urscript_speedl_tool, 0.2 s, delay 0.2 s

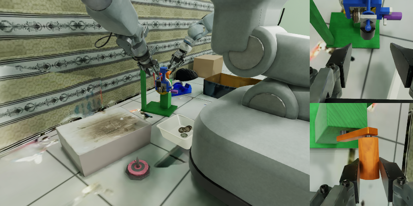R 92 298 1168, -54 83 -13, -81 -47 37, 23. L -4 237 887, 30 70 65, 91 -1 -41, 45. Camera 518, 0 40 92, 100 0 0

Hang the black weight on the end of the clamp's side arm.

speedl(in_tool([-0.025, 0.019, 0.061, 0.00, 0.00, 0.00]), a=5) # right
rq_move(230) # right
speedl(in_tool([0.000, 0.000, 0.000, 0.00, 0.00, 0.00]), a=5) # left
rq_move(139) # left
